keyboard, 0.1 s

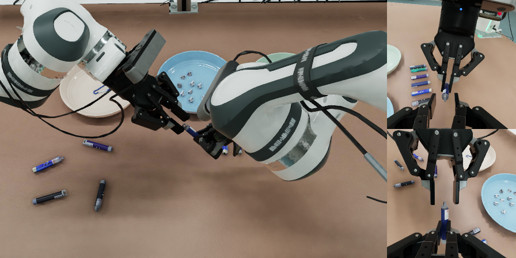R 22 737 471, -55 80 25, 41 0 91, 12. L -21 711 490, 73 60 -33, -31 -14 -94, 35. Camera 854, 1 83 55, 100 -1 0

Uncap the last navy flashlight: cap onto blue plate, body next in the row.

R> x12 L> x35
